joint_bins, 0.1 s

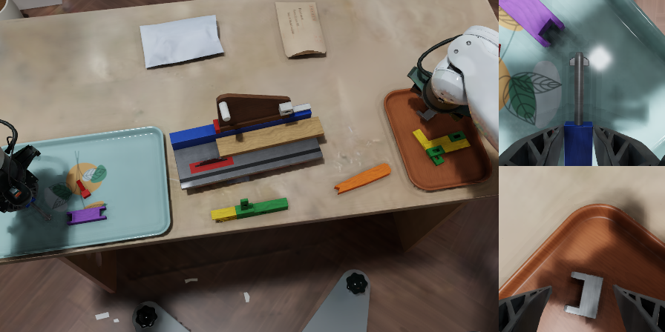R joints -42 -45 39 -63 121 24 -63, 547 -400 40, 33 -23 -92, -72 -69 -8, 48. L joints 26 -33 -8 -64 20 -35 -67, 452 412 41, -1 0 -100, -72 70 1, 21. Camera 87 43 824, 43 -6 -90, -14 -99 0

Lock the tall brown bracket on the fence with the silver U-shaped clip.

120 141 126 116 116 129 152 157 131 128 125 127 119 157 123 0
